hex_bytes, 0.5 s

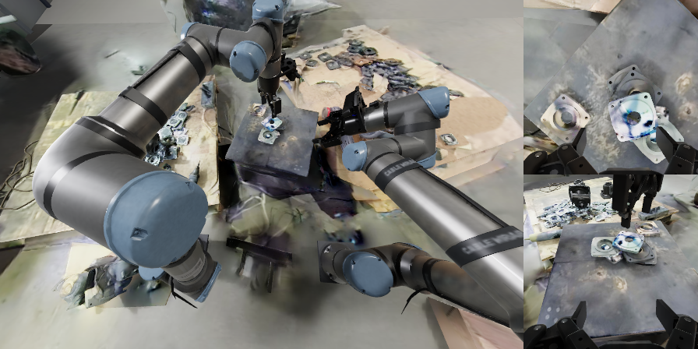R 196 479 372, -69 67 27, 36 0 93, 87. L 16 484 497, 2 100 1, 46 0 -89, 88. Camera 567, -3 93 38, 100 3 0

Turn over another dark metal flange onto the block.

8008008008008008000007E18998347FC81264B000
